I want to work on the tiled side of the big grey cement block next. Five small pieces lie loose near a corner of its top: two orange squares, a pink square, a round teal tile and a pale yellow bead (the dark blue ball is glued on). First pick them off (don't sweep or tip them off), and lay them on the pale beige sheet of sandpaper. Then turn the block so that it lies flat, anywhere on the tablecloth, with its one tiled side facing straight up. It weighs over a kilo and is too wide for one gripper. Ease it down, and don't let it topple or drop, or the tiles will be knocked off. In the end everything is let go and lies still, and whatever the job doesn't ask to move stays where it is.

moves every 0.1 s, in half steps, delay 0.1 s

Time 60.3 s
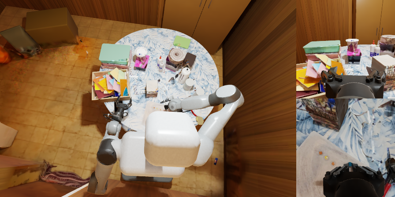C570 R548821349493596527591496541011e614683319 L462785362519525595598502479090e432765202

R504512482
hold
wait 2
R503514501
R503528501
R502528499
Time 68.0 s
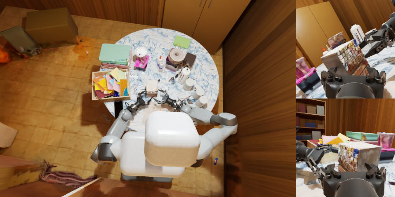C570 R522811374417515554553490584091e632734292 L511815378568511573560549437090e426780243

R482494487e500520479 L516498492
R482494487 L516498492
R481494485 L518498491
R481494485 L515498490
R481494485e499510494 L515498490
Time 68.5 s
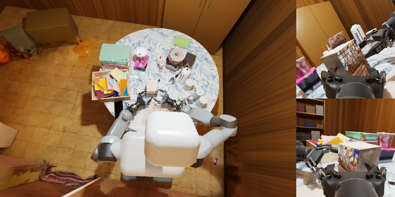C570 R522811374418515555554490584091e632736290 L511815378567511573560549437090e426780243

R481494485e497510495 L515498490
R481494485 L515498490
R481494485 L515498490
R484494486 L516498492
R480496467507482501500 L508498473503508496500
R479498448513466500500 L501498454505510497500
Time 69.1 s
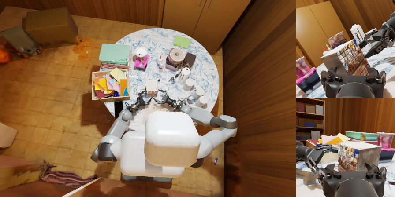C570 R522811373417515554553489584092e632737289 L511815377567511573560549437090e426780243

R480488463507474501500 L504488464501508497500
R481474490499492503500e505502488 L512474484496504497500
R478454509483500507500e510496485 L514460504483504493500
R477440521470504511500 L514446518473506487500
R475430534466506513500 L513436529472504485500
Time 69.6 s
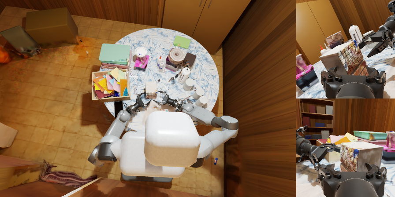C570 R522809370412518545545495589092e633736288 L510814374570516570560541431090e423778241

R475428538469506514500 L512434535472502485500
R476432540471506513500 L513438536472502485500
R475436543468506512500 L511442537472502485500
R475440547468506512500 L512446539472502485500
R476444549470508511500 L511448542472500485500
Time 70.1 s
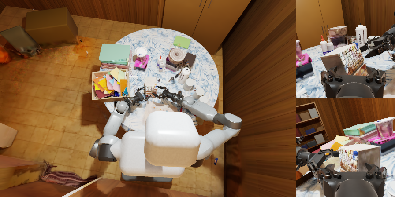C570 R520800380415527546552529580092e634731290 L509805382572529563563511423090e423779252

R475452552471508513500 L510458544470500486500
R474460550473508512500 L510468540472500485500
R476468535484504508500 L510476527484500491500
R477474528488502507500 L510484519486500491500
R478478527484504508500 L512486518484502491500
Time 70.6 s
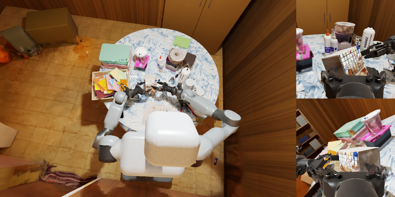C570 R519795390417533545556550566092e632730294 L509800391573538557565488425090e426780265

R478480527486504508500 L512490518484502491500
R479484520489502506500 L511492512487502493500
R480484513492500506500 L513494507490502494500e490490524
R481486510494500506500 L513494502490502494500e484490522
R481488508494500506500e491496516 L513496500491502496500
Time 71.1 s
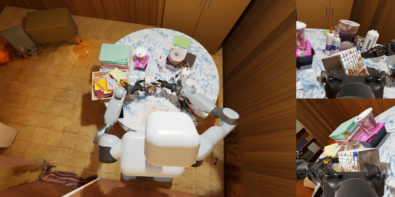C570 R519794396418536545557559557092e630730298 L509799396575540553564476427090e426778273

R481488508493500504500 L514498501494502497500
R481490508493500504500 L514498501493502495500
R481490508493500504500 L514498501491502496500e488490520
R481490503496498505500 L514498497494502497500e482488517
R481490499 L514500492
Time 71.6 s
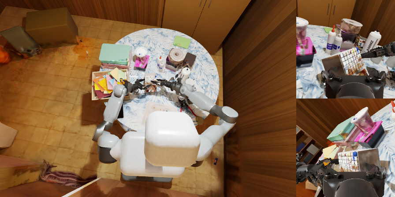C570 R518794399419537545558563552092e629729300 L508799398575542551565471430090e425777277

R482490496 L515498490
R483490493 L515498490
R483490493 L515498490
R483490493 L515498490
R484490495 L515498490
R484490495 L515498490
R484490495 L515498490
R485490492 L515498490
R485490492 L515498490
R484490495 L515498490
R484490495 L515498490
R485490492 L515498490
R482492514485504506500 L515496508485502492500
R478492535471510509500 L516494526468500487500
R476496544465510507500 L514498535462500488500e415404609
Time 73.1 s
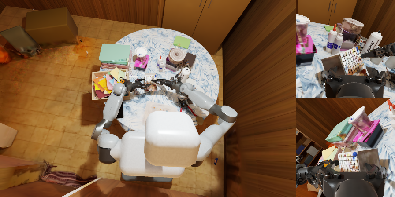C570 R518794402420539545558568545092e627730302 L508799400575544549565464433090e422773282

R476500544466510509500 L512504535464502492500e429396610
R475504538466512509500 L511508530467500493500
R477506533466512509500 L513508525466498491500
R478496518481506508500e476488531 L513500511478500493500e486440555
R475486509494500506500e487482523 L512492505494502497500
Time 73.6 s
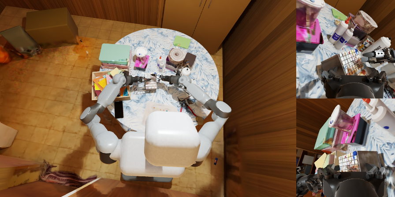C570 R518799412423549541559580514092e620731309 L508802408577552536563440451090e409752304

R479488507491500505500 L516492505490502494500
R482494512483506507500 L516494509481500490500
R482496514483506507500 L516494509482500491500
R481494510489504506500 L516494505485500492500
R481492508494502506500e489484517 L518492504487500493500
